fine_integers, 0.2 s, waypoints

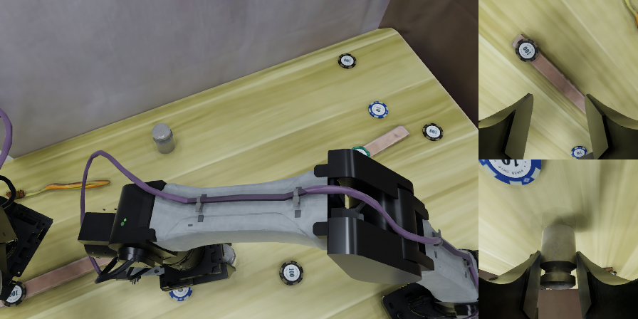R 192 46 42, -6 -20 -98, 97 -26 -1, 38. L 298 318 122, 34 35 -87, 71 -70 -1, 60. Camera 56 80 702, 40 -18 -90, -41 -91 0
19246,4573,4217,23894,18296,-2558,3791,29797,31799,12207,-26359,-11026,-6834,5992

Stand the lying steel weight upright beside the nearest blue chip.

19112,5250,2846,24024,18335,-2221,1965,29871,31807,12273,-26439,-10876,-6833,5970
